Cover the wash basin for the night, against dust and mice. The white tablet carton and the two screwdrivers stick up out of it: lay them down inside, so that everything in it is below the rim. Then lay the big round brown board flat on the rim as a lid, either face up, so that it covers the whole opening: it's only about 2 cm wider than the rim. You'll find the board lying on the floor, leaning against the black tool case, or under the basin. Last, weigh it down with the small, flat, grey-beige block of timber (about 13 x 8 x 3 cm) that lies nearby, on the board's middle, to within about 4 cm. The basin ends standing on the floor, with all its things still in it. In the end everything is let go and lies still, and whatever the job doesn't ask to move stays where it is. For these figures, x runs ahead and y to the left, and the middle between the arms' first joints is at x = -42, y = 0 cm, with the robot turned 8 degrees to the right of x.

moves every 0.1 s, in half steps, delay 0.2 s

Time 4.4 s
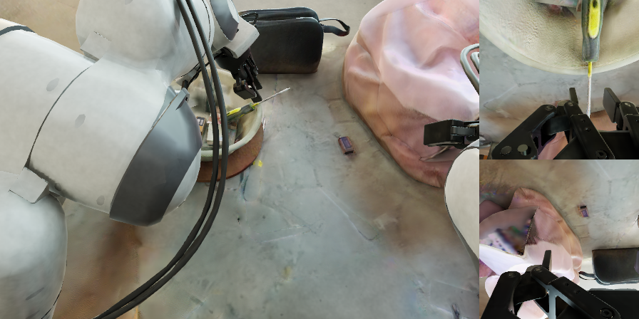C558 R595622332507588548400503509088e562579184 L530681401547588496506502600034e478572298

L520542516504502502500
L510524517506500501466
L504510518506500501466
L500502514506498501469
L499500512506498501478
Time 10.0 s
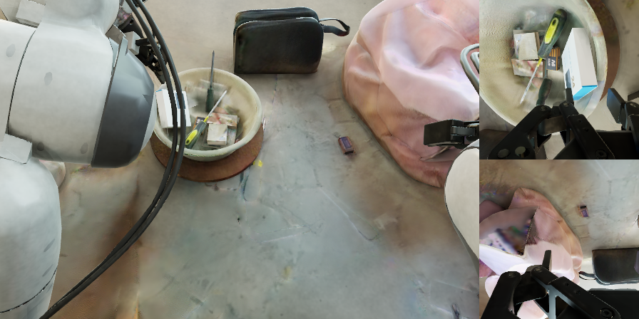C558 R595622332507588548400503509088e562579184 L470680409537592492409538517042e465571306

hold
hold
hold
hold
hold
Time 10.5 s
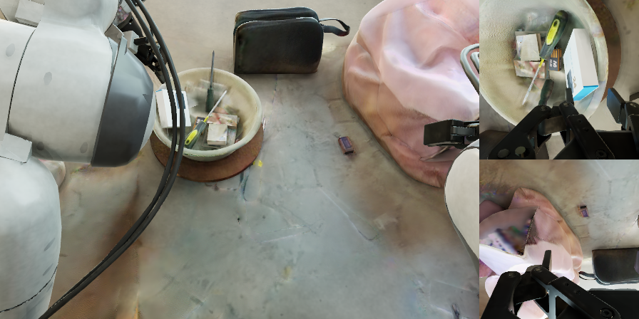C558 R595622332507588548400503509088e562579184 L469680409538592492410539518042e465571306

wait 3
L504508498
L506516497
L509532495
L511544493
L513546492
L513544492
L509532495
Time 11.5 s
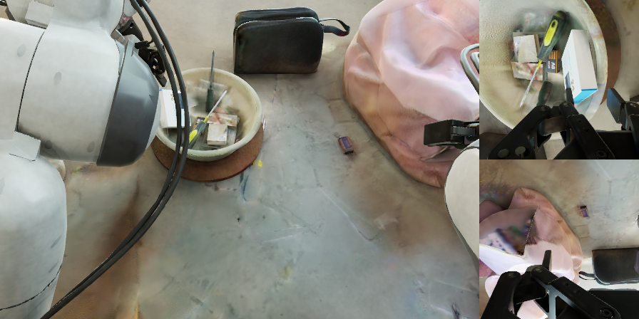C558 R595622332507588548400503509088e562579184 L470684409538592491410539518042e467573308

L506520497
L512512499
L522508495506498499500
L533508492
L539508489
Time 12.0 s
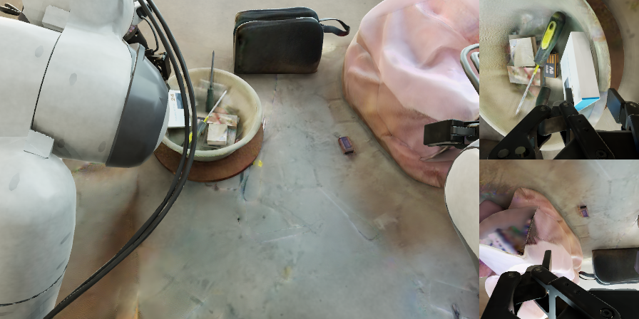C558 R595622332507588548400503509088e562579184 L472688409538592490410539518042e468574309

L537516492
L534522496
L522518495
L510514497
L504508498502496502460
